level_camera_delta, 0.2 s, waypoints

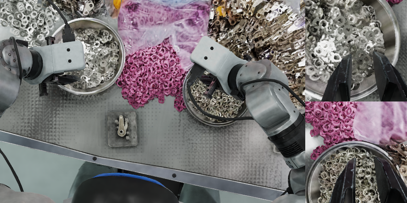R 98 914 193, -45 85 26, 54 2 84, 20. L -148 923 198, 52 85 7, 14 -1 -99, 23. Camera 954, 0 99 15, 100 0 0

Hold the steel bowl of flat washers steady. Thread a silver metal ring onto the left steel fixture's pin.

R502502500501500499499 L500502500501499500499
